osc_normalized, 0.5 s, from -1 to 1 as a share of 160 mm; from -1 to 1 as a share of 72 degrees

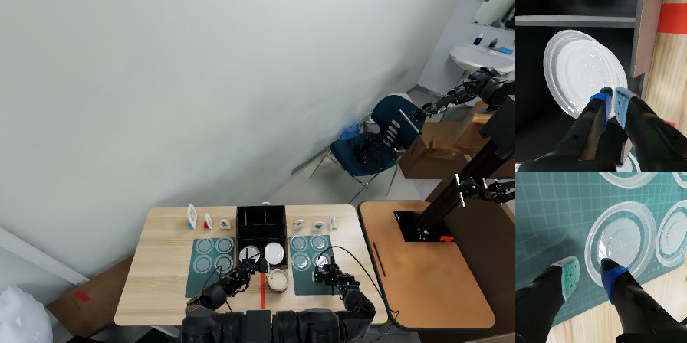R 306 -306 26, 52 19 -83, 85 -3 53, 17. L 342 48 41, 53 -12 -84, -85 -1 -53, 2. Camera -96 -10 1241, 65 1 -76, -1 -100 -2

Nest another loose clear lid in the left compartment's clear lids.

[0.035, 0.009, -0.068, 0.001, 0.001, -0.007, 0.96, -0.070, 0.047, 0.077, -0.003, 0.002, 0.006, 0.64]
